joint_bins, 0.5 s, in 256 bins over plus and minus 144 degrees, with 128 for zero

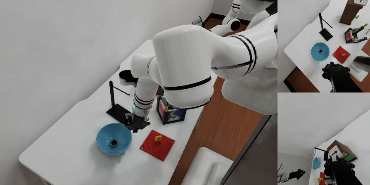R joints 42 63 -18 93 -89 -52 48, 368 -171 218, 63 62 -47, 5 -63 -77, 24. L joints -38 -49 149 110 -72 -48 -6, 295 295 186, 20 -7 -98, -73 -68 -10, 3. Camera 53 686 799, 37 -63 -68, -85 -52 1

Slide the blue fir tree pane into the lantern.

105 165 135 83 123 102 150 82 128 128 128 128 128 128 128 14
